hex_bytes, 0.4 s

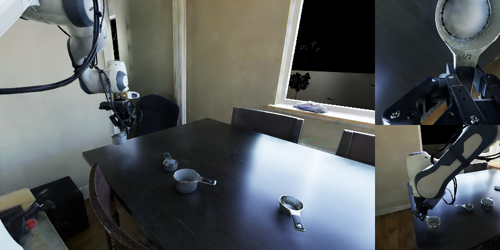R -320 357 930, 2 100 4, -99 2 11, 27. Camera 433, 0 32 95, 100 -1 0

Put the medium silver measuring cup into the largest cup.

AE337E75680B79B805FED
